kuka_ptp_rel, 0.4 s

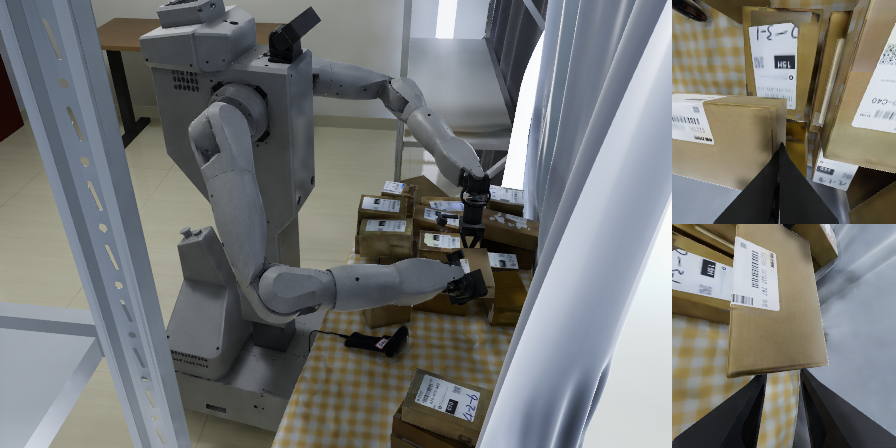R joints -42 -43 61 85 2 1 41, 657 -94 190, 32 66 -68, 84 13 53, 37. L joints 68 41 -91 -84 -26 -33 56, 620 109 182, 3 -25 -97, -17 95 -25, 0. Torso joints -446. Base. Camera 616 -1334 1225, -23 79 -56, 96 28 0

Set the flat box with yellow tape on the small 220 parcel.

R: PTP_REL {A1 10.01, A2 -11.19, A3 -3.61, A4 16.19, A5 -0.29, A6 -4.68, A7 -5.18}
L: PTP_REL {A1 -3.66, A2 3.50, A3 1.03, A4 -14.65, A5 -2.10, A6 8.40, A7 3.78}
